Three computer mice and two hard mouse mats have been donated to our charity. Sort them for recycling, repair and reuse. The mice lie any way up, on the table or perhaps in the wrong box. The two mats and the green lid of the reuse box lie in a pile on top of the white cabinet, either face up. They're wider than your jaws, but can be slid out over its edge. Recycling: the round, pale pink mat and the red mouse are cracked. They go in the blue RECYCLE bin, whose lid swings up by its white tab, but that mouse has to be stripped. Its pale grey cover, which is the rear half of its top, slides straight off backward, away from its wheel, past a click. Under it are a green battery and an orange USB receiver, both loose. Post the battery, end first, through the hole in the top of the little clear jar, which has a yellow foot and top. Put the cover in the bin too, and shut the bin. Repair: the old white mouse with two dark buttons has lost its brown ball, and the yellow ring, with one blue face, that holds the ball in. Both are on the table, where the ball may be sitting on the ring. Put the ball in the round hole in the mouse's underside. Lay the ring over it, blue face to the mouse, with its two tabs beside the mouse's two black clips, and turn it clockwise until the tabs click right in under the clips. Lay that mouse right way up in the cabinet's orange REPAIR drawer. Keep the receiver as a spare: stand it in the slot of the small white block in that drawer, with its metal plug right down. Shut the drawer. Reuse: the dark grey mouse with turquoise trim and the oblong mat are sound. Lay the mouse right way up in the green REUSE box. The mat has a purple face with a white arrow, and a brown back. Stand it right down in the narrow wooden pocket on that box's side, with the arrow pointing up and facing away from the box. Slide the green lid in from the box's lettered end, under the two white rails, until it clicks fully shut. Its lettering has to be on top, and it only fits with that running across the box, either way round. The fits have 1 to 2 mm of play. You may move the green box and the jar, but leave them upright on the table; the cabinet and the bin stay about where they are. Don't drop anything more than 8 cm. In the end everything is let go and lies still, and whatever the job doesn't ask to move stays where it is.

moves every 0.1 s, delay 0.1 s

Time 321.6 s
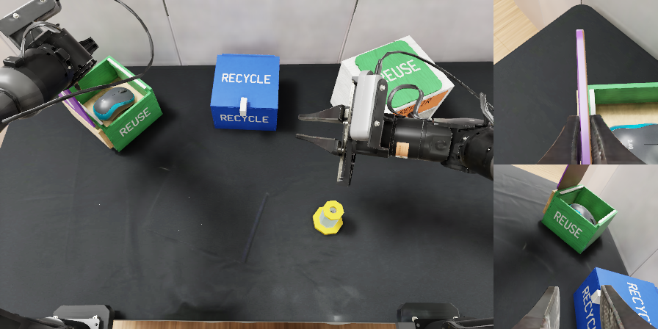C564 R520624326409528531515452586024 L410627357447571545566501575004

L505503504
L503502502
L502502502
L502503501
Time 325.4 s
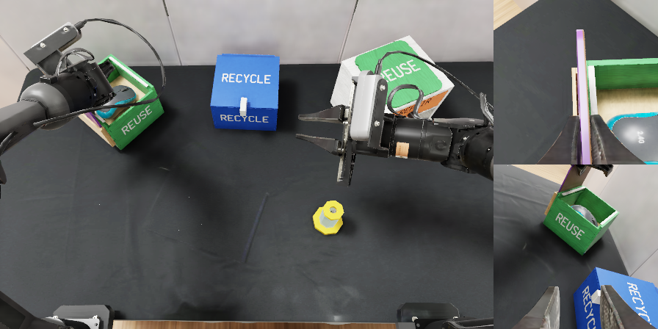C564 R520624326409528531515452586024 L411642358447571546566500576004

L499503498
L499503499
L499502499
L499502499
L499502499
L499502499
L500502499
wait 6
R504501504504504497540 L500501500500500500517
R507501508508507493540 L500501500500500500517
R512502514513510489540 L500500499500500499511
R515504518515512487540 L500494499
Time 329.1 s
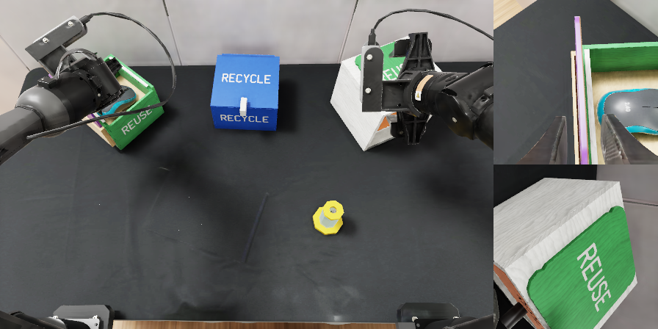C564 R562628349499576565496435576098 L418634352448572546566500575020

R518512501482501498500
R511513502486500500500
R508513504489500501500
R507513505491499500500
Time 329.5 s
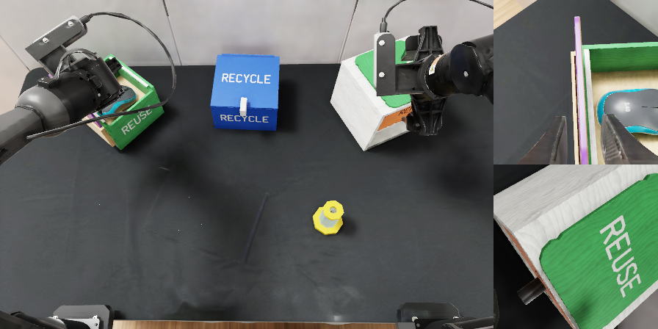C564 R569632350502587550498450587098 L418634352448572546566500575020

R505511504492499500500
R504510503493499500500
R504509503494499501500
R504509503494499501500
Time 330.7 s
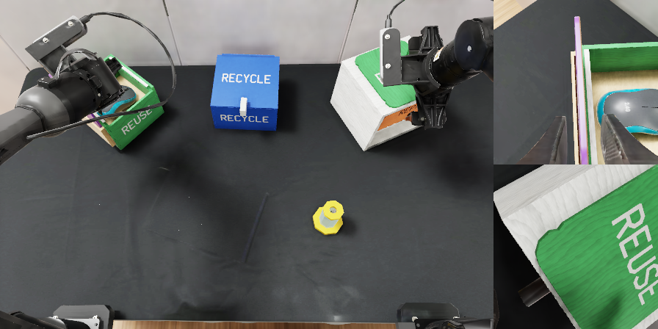C564 R572637353500592540499460592098 L418634352448572546566500575020

R499502499
hold
hold
hold
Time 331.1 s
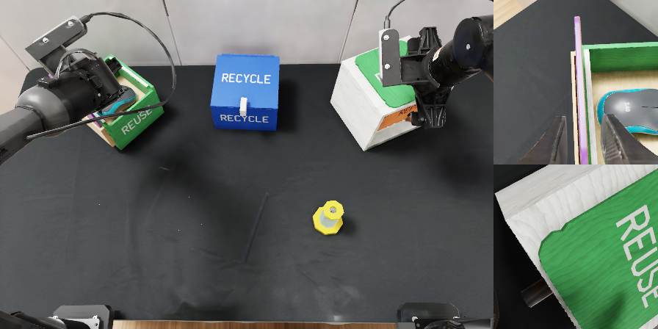C564 R572638353500593538499462593098 L418634352448572546566500575020

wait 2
R500508507
R500515512
R500517515
R500511513
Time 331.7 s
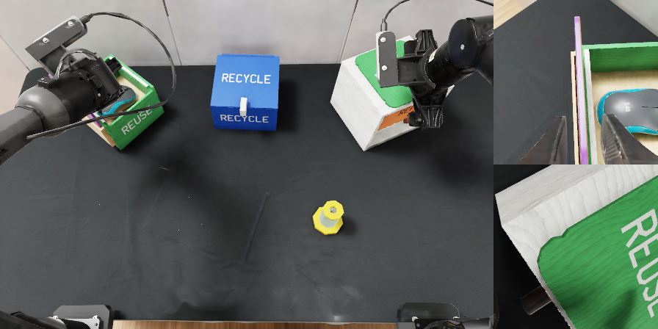C564 R572642355500594535498465594098 L418634352448572546566500575020

R501508511
R501507510503500500500
R501508509
R501506507
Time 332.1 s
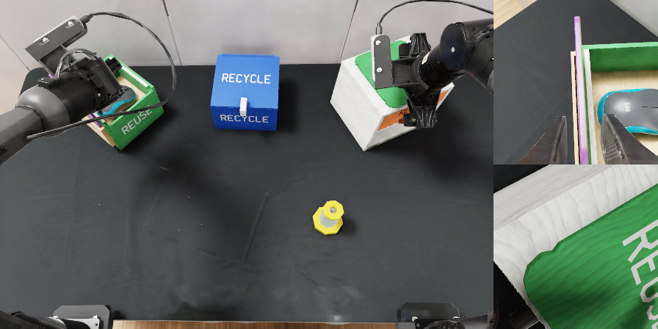C564 R572645357500593536498464593098 L418634352448572546566500575020

R501506505
R501508503
R501510502
R502511501
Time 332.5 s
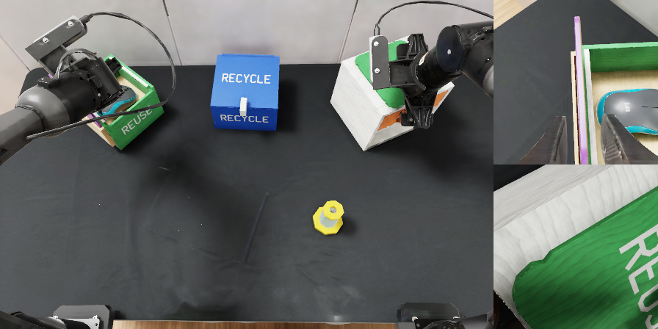C564 R571646358500593537498463593098 L418634352448572546566500575020

R502508501
R502506500
R502506499
R502506499
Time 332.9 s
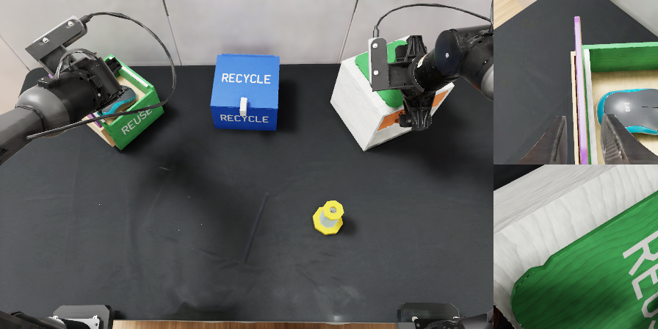C564 R571647359500592538498462592098 L418634352448572546566500575020

R502506499
R502506499
R502506498
R502505498
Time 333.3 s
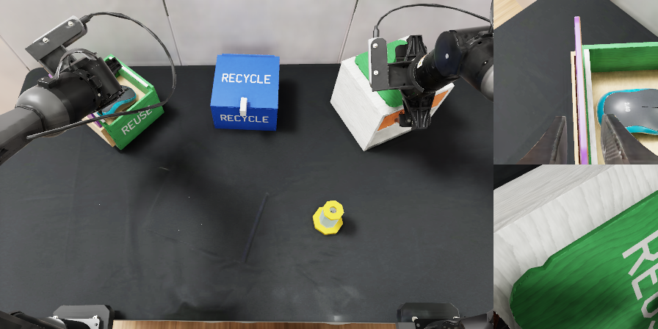C564 R571648359500592539498461592098 L418634352448572546566500575020

R501505497
R501505497
R501505497
R501504497
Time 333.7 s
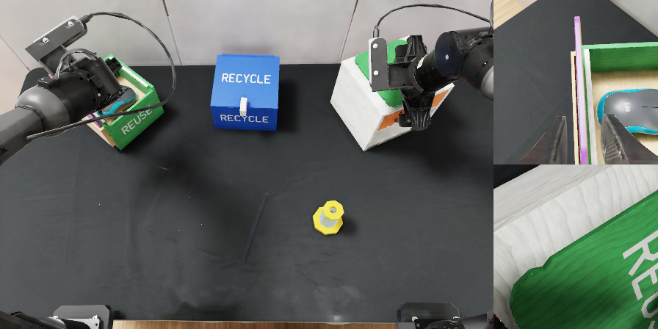C564 R571648359500592540498460592098 L418634352448572546566500575020

R501504497
R501504497
R501504497
R501504497
R501503497
R501503497
R501504497
R501504497
R501503498
R503504492
R505504488
R506504485
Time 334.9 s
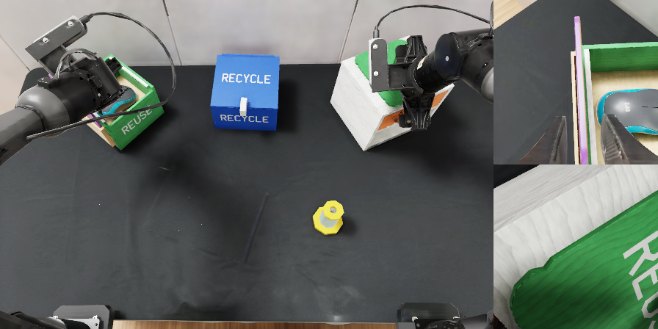C564 R571648359499591541498459591098 L418634352448572546566500575020

R506502487
R506502486497501500500
R506503485496501500500
R506503484496501500500
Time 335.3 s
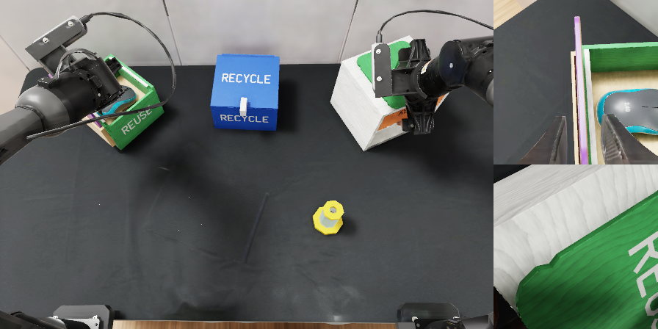C564 R573648357500591542497458591099 L418634352448572546566500575020

R506503484496500500500
R505502484496500500500
R504503486496501500500
R503502489496501500500
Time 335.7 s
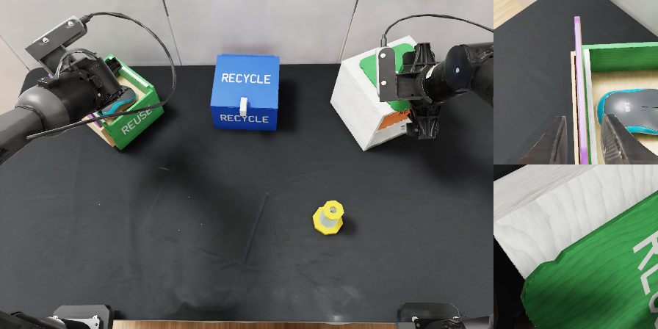C564 R574648355500591542497458591099 L418634352448572546566500575020

R502502490496501500500
R501502490496501500500
R501502490496501500500
R501502491496501500500
R501502492497501501500
R500502493
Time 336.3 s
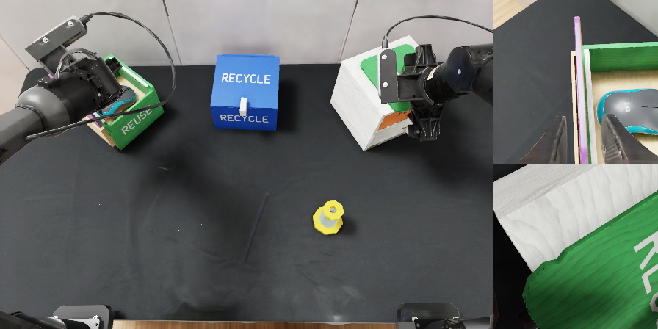C564 R575648354500591542497458591099 L418634352448572546566500575020

R500502495
R500502496
R500502498
R500502498
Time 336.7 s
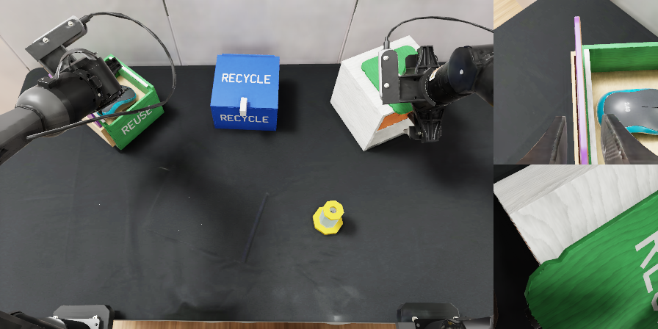C564 R575648353500591541498459591099 L418634352448572546566500575020

R500502498
R500502499
R500502499
R500502499
R500502499
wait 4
R500498499503500500500
R500495500508500500500
R500491501512500500500
R499487504515499499500
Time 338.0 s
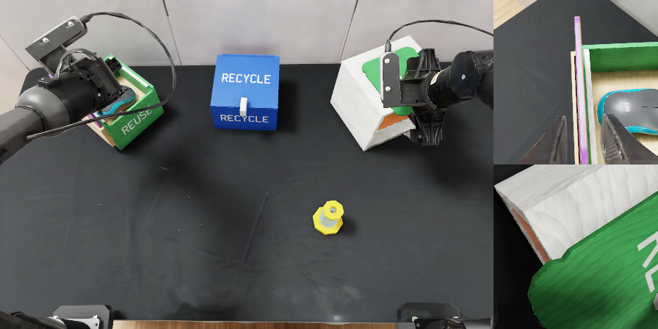C564 R575648352500590543498457590099 L418634352448572546566500575020

R499485506516498498500
R498482509518497497500
R497478512522494495500
R496474514526491493500
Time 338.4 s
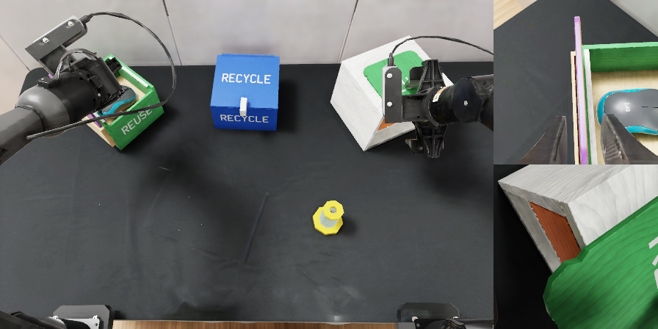C564 R576649348501586551495449586099 L418634352448572546566500575020

R495470515529489494500
R494466517531487495500
R494462519533486498500
R495457521534485500500
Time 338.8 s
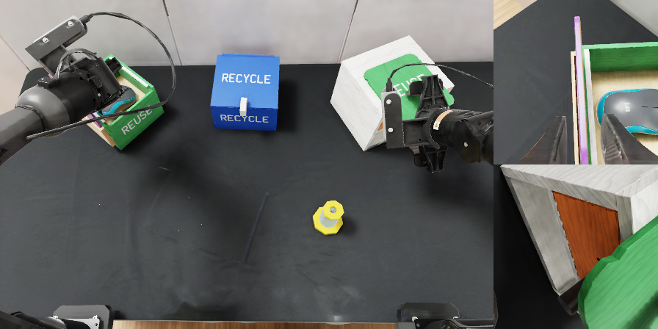C564 R577650345501577563484437576099 L418634352448572546566500575020

R496453523535483505500
R493449523535482509500
R491448522532480513500
R491450520529480516500
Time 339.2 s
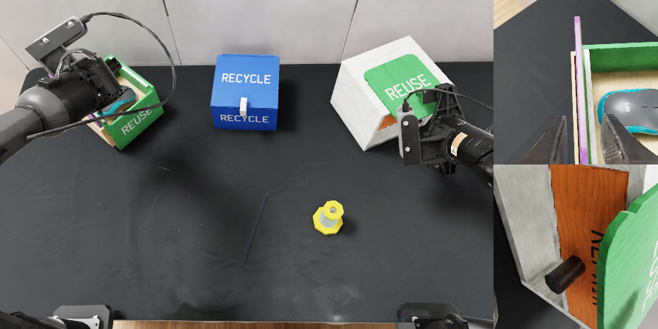C564 R581648346491561579477422558099 L418634352448572546566500575020

R491455518525480517500
R490459515522480516500
R489460514519484513500
R487460517520488509500
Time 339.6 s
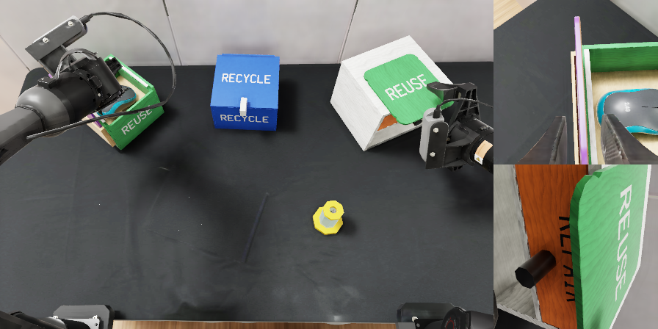C564 R583645347472546584483411543099 L418634352448572546566500575020

R486461519521491507500
R486462521522493506500
R489461519521494505500
R491462516518495504500
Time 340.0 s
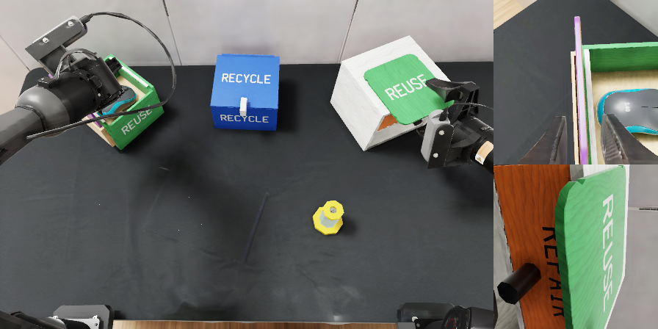C564 R582644350465536586488407534099 L418634352448572546566500575020

R491463513515495503500
R491464511514495502500
R492464511514495502500
R492464511514495502500
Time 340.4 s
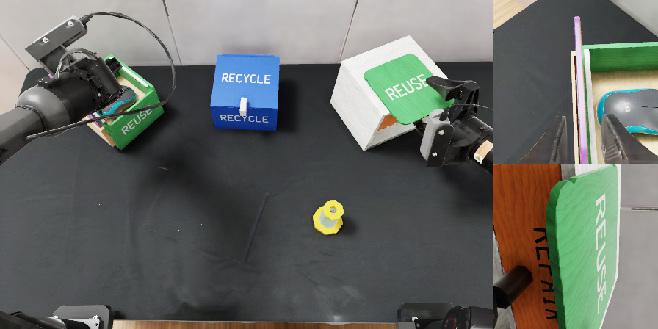C564 R581643350465534587489406532099 L418634352448572546566500575020

R492467510513496502500
R492468510512496502500
R493471508511496502500
R493477505508497502500
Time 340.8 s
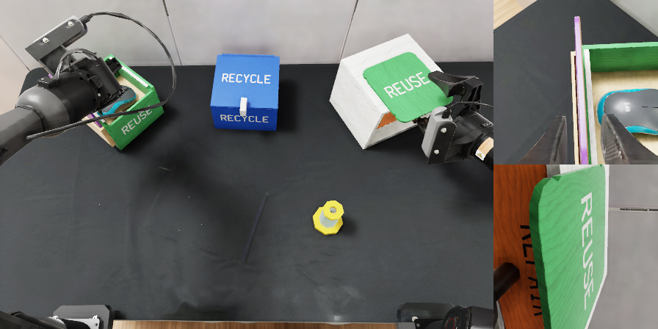C564 R581640352464530588488405528099 L418634352448572546566500575020

R494485502505498502500
R497498499
R500504498
R500505498
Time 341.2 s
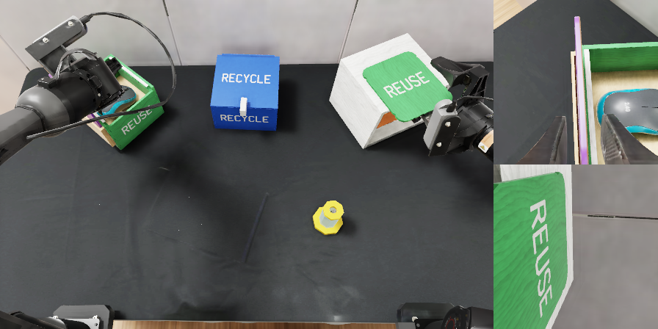C564 R580634353461523589489403520099 L418634352448572546566500575020

R501505498
R501504498
R501504498
R501504498
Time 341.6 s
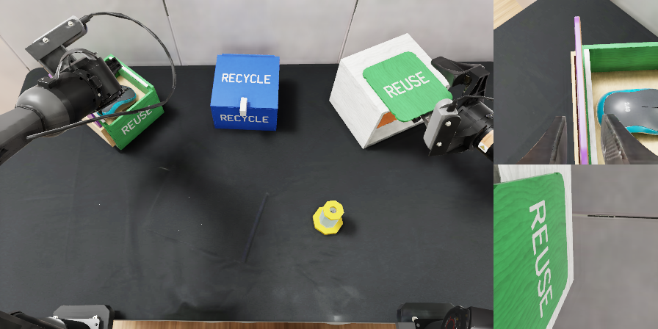C564 R580634353461523589490403520099 L418634352448572546566500575020

R500504499
R500503499
hold
hold
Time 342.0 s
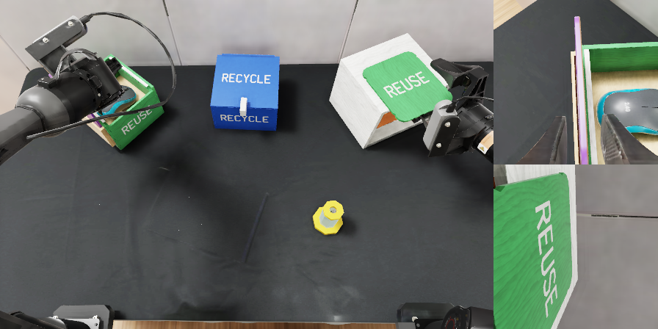C564 R580635353461524589490403521099 L418634352448572546566500575020

hold
hold
R500500500500500500460
R500500500500500500460
R500500500500500500460
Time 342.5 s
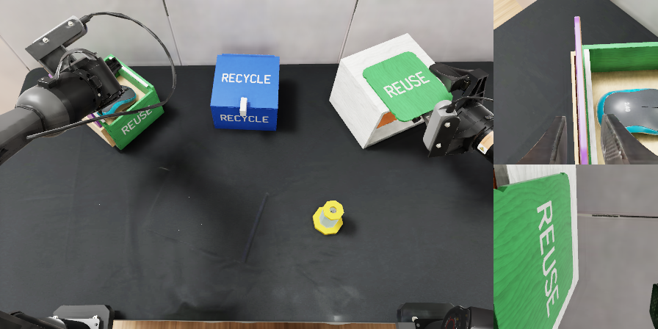C564 R580635353461524589490403522074 L418634352448572546566500575020

R500499500501500500460
R500499500501500500460
R500499500501500500465
R500499501501500500481
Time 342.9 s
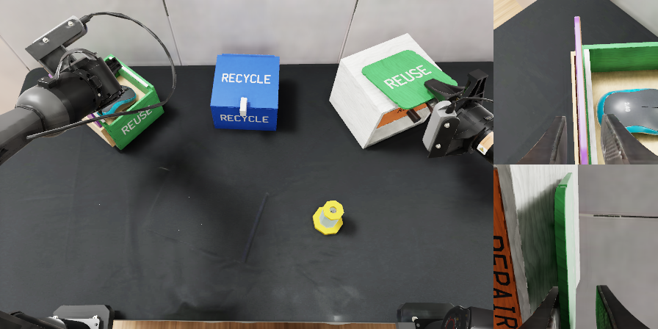C564 R580635353461524589490403522012 L418634352448572546566500575020

hold
hold
hold
hold
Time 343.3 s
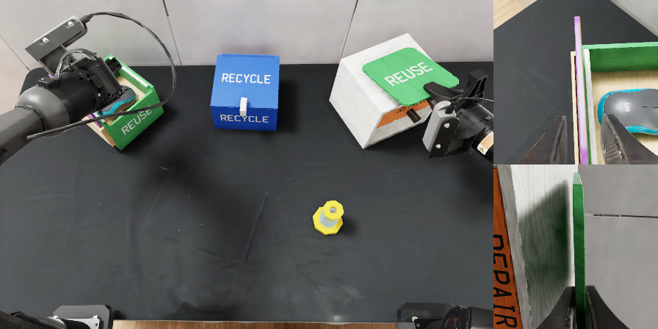C564 R580635353462524589489403522004 L418634352448572546566500575020

hold
hold
hold
hold
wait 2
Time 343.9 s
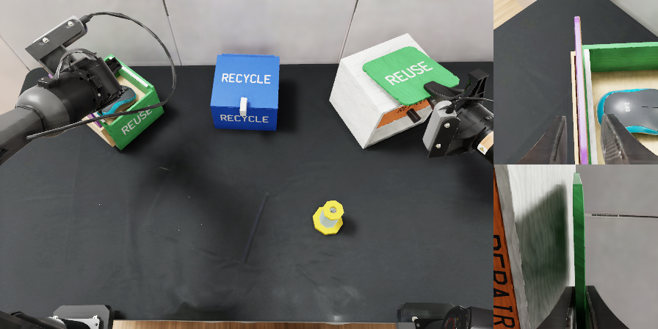C564 R580635353461524589490403521004 L418634352448572546566500575020

R498486500 L495496514497502505536
R497472499500499500496 L491492528494504509536
R497474500 L491495524493504509522
R485479499500497499496 L488501525492502508500
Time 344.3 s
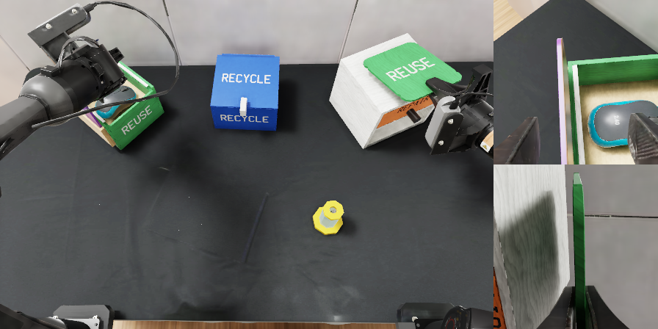C564 R579631353461523589491403521004 L418631357446570547569505572054

R473484497499495498496 L486504530492501507500
R466483496499494498496 L484503537492501507500
R461488495500493498496 L484508538494500503500
R459493495500493498496 L485513537495499500500
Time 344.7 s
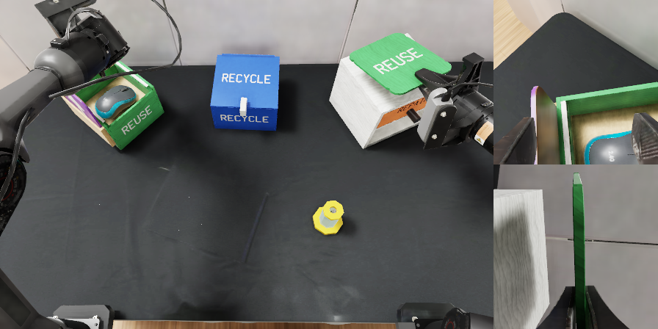C564 R570625352455522587489403519004 L415630369442569544570514570056

R458497494500493499496 L486516536496498497500
R473500496500496499496 L489514524497498498500
R473501495500496499496 L490519522499498495500
R468502495500496498496 L490523525500497493500
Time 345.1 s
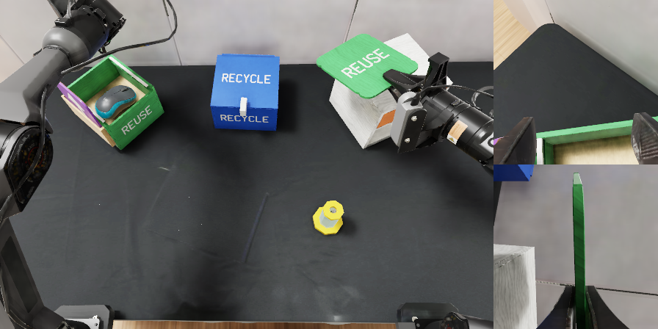C564 R557624350447522582487402517004 L412633380443571542570514570056

R461504493500494498496 L488527531501496491500
R473503495500496498496 L490523523501497493500
R473504495500496499496 L492525518501497494500
R468507494499496499496 L494528517502498493500
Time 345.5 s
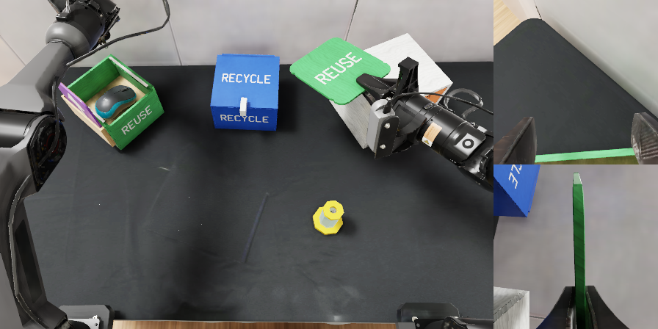C564 R545623348441520578485402514004 L408641388448575540567508573056

R462510493499495499496 L495532519504498492500
R473509494498496499496 L495526515503498494500
R473510494498496499496 L496523510502498496500
R468511494498496499496 L497521506502499498500
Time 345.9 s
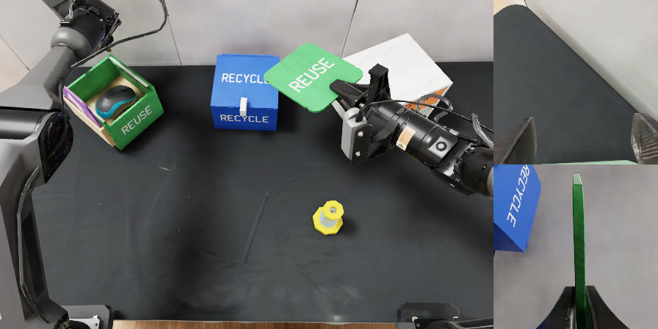C564 R534625346437520575485402513004 L407648392451577540566503575056

R461512492499495498496 L498522505
R472509495499497498496 L497519504
R473508495499497498496 L496519502
R468508494499497499496 L496518501
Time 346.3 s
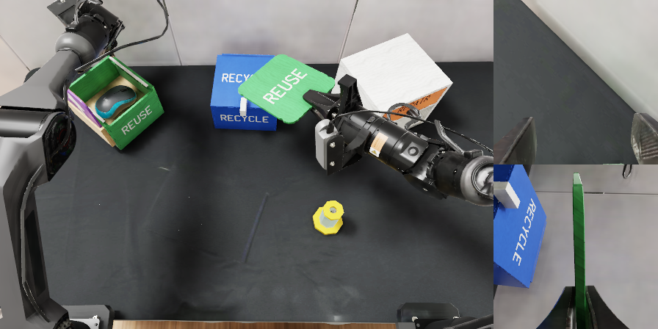C564 R522628343432521571484402514004 L408653393452578541566500575056

R461508494500496499496 L496518501
R471505496 L496515501
R471505496500498499496 L496512501
R467505495500498500496 L496509501
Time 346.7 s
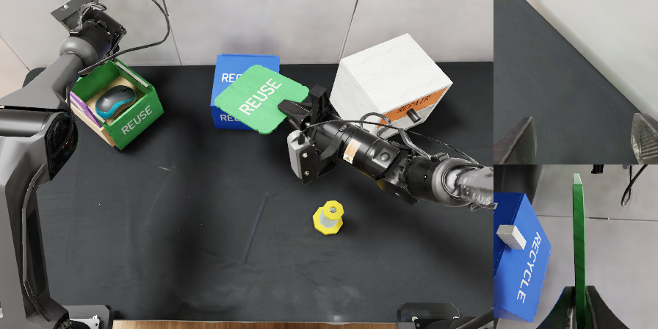C564 R511631340429521568483402513004 L408656393452578541566500575056

R461507493500497500496 L496508501
R471505495 L496507501
R471505495 L496507500
R466505495501499500496 L497504500
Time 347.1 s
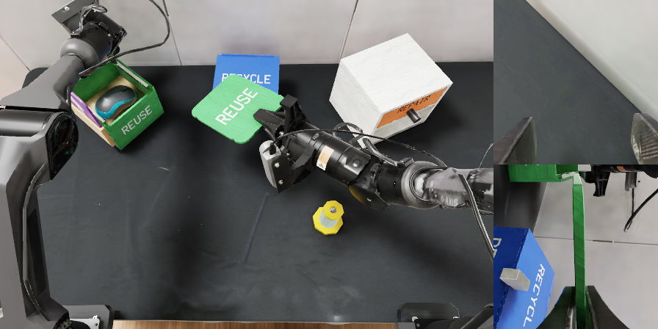C564 R502634337428522566483402513004 L408657393452577542566500575056

R459506493501498501496 L498502500
R470503495
R470503495
R466503495502500502496
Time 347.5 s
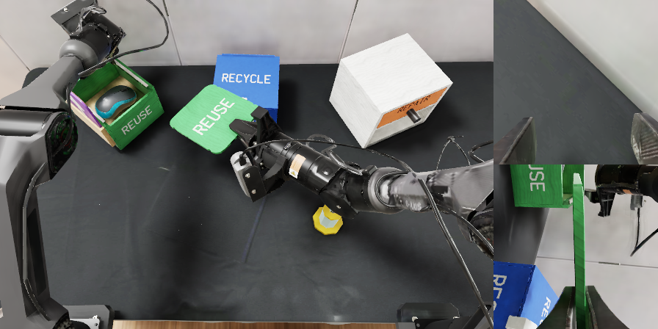C564 R491638335427523564482403514004 L407658393452577542566501575056

R459505494502500503496
R469502495502500503496
R470504497503501504496
R466506498504502505496
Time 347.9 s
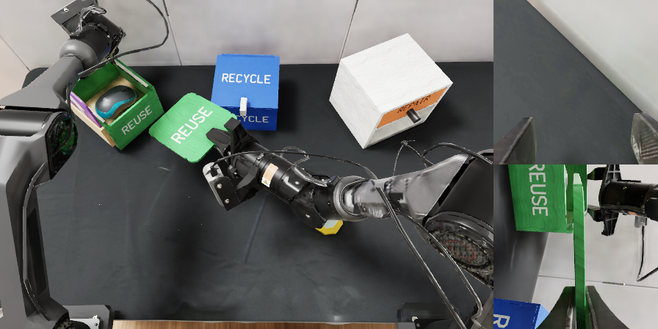C564 R480642333427521565483402513004 L407658393452577542566501575056

R463508498505502505496
R466509500506501506496
R473508504506501507496
R483504505505501506496
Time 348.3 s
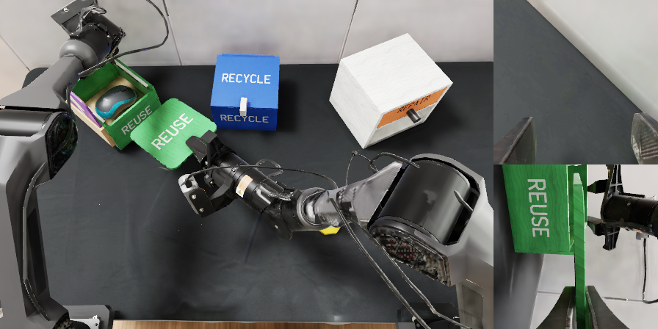C564 R470647332427516567488401510004 L407658393452577542566501575056

R487502506505500506496
R488501506505500506496
R489501506505499506496
R492498504504499505496
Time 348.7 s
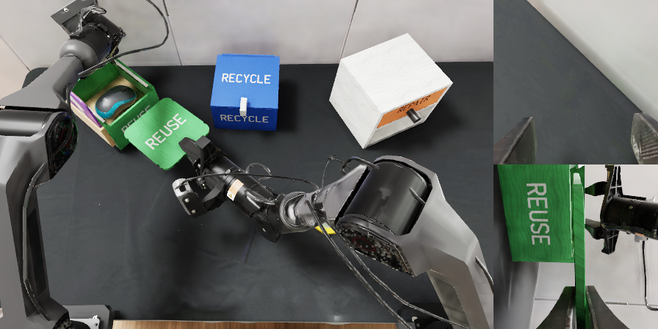C564 R466651334428509568492400505004 L407658393452577542566501575056

R493497504503499505496
R492496503503499505496
R492497504503499505496
R492498504503499505496
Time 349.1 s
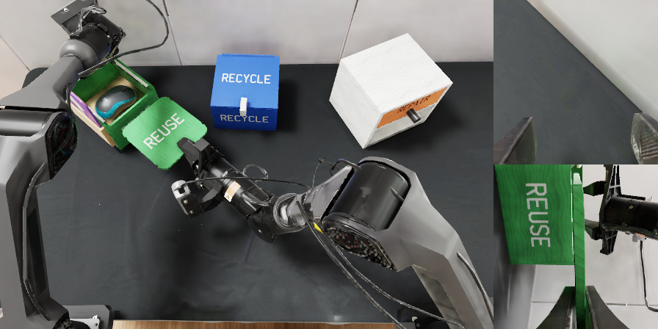C564 R465654336428505569495400502004 L407658393452577542566501575056

R492498504503499505496
R493497503502498504496
R495494502502498504496
R496491500502498504496
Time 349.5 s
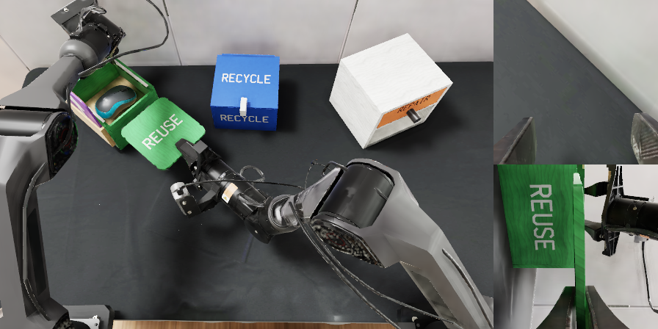C564 R463656336428503569496400501004 L407658393452577542566501575056

R496489500502499504496
R496489501502499504496
R497489501502499504496
R498490500502499503496
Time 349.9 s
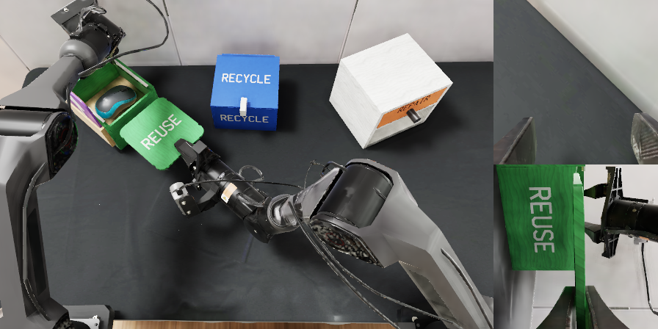C564 R463656336427502569497400501004 L407658393452577542566501575056

R499493500
R499493500
R500493501
R500494501
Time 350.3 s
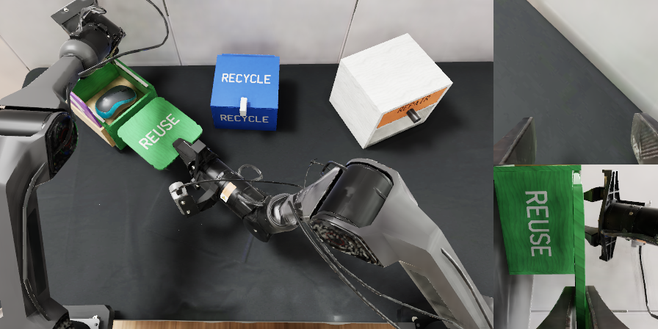C564 R462655336427502568498400500004 L407658393452577542566501575056

R500494500
R500495500
R500495500
R500495500
R500495500
R500495500
R500495500
R501495500
R501496500
R501496500
R501497500
R501497500
R500497500
R500498500
R501498500
R501497500
R500497500
R501497500
R501497500
R501497500
R496497504
R492497508501500502496
R492497508
